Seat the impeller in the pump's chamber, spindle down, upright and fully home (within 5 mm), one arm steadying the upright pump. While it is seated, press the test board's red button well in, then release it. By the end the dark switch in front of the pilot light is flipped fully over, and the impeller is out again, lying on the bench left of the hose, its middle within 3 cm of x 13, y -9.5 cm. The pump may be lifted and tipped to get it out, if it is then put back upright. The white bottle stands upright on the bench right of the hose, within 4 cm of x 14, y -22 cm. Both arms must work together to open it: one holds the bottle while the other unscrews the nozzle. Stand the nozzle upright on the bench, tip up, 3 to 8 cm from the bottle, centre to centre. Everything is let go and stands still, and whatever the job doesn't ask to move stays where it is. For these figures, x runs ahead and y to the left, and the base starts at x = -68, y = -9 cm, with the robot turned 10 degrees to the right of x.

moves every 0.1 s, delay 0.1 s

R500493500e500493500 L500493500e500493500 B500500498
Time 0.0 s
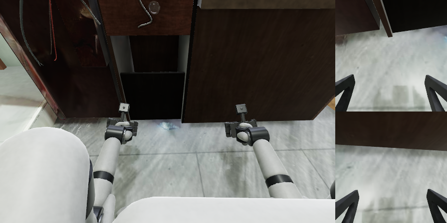C545 R588656382512567573598482500089e575602265 L449656385488566574598519498089e457602268

R502487499e501486499 L500487500e500486500
R502482498e501481499 L500481500e500481500
R501480499e500479499 L500479500e501479500
R501479499e500478499 L500479500e501478500
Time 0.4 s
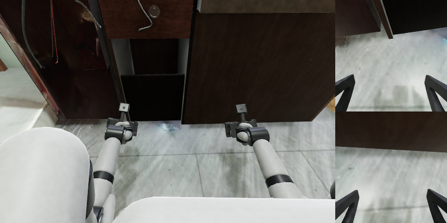C545 R587654383511567574598482501089e576601266 L448655384487566574598519500089e459601268

R501479499e500478499 L500479500e500478500
R502479499e501478499 L500478500e500478500
R502479499e501478499 L499478500e500478500
R501479499e500478499 L499478500e500478500
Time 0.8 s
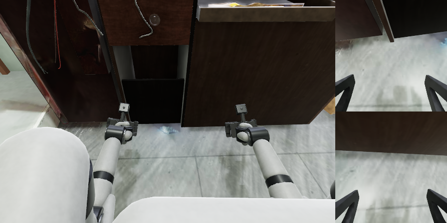C545 R586662380512567573598482500089e575609263 L447662382488566574598519499089e457608265

R501479499e500478499 L500479500e501478500
R501479499e501478499 L500479500e501478500
R501479499e501479499 L500479500e500478500
R501479499e500479499 L500479500e500479500
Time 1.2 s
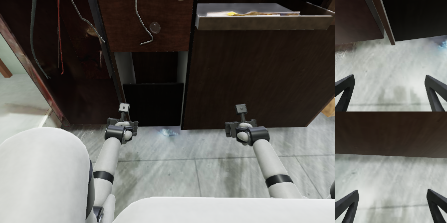C545 R585656387511567574598482501089e575602270 L446656388487566574598519499089e457602271

R501479499e500479499 L500478500e501478500
R501479499e501478499 L500478500e501478500
R502478499e501478499 L500479500e500478500
R502479499e500478499 L500479500e500478500
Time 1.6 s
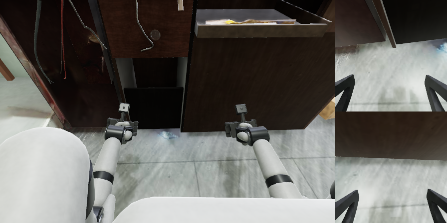C545 R586655382513567573598482500089e573602266 L447656386489566574598519498089e455602269

R501479499e500478499 L500479500e500478500
R501479499e501478499 L500478500e500478500
R501479499e501478499 L500478500e501478500
R501479499e500479499 L500479500e501479500
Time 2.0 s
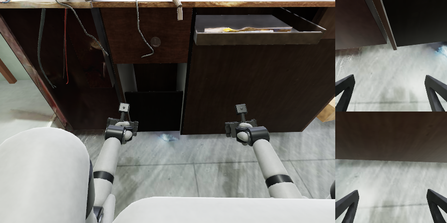C545 R584655382512567574598482501089e573602265 L445656384488566574598519499089e455602267

R501479499e500479499 L501479500e500478500
R501479499e501478499 L500479500e500478500
R502479499e501478499 L499479500e500478500
R502479499e500478499 L500478500e501478500
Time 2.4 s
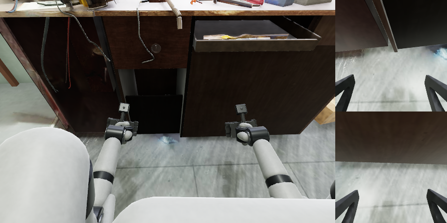C545 R585658382512567573598482500089e573605266 L446659386488566574598519498089e455604269

R501479499e500478499 L500478501e501478500
R501479499e501478499 L500478500e500478500
R501479499e501479499 L500478500e500479500
R501479499e500479499 L500479500e500479500
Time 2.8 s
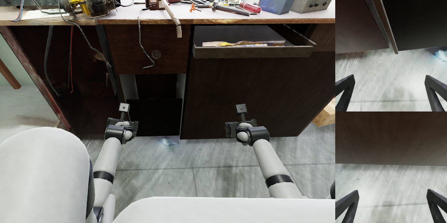C545 R585656381512567573598482501089e574603265 L446657383488566574598519499089e456602267

R501479499e500478499 L500479500e501478500
R501479499e501478500 L500479500e500478500
R502479499e501478499 L501478500e500478500
R502479499e500478499 L500478501e500478500
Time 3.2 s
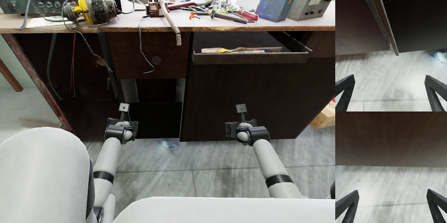C545 R587655381512567573598482500089e575602264 L448656384488566574598519498089e457602267

R501479499e500478499 L500479500e501478500
R501479499e500478499 L500478500e501478500
R501479499e501478499 L500478500e500478500
R501479499e501478499 L500479500e500478500
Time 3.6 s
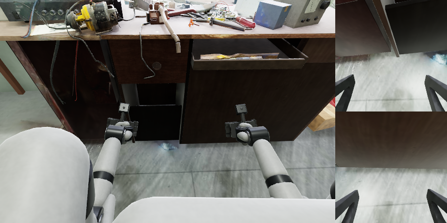C545 R584657382512567573598482500089e572604266 L445658386488566574598519498089e454604269

R501479499e501479499 L500479500e500478500
R501479499e500479499 L500478501e500478500
R501479499e500478499 L500478501e501478500
R501479499e501478499 L500478500e501478500
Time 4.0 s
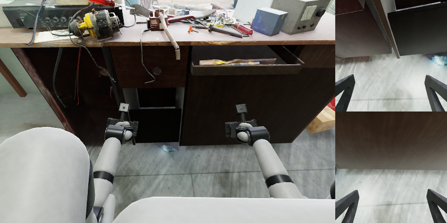C545 R585656381512567573598482500089e574603265 L446656384488566574598519499089e456602267

R501479499e501478499 L500478500e500478500
R502479499e500478499 L499478500e500478500
R501479499e500479499 L499479500e500478500
R501478499e500479499 L500479500e501478500
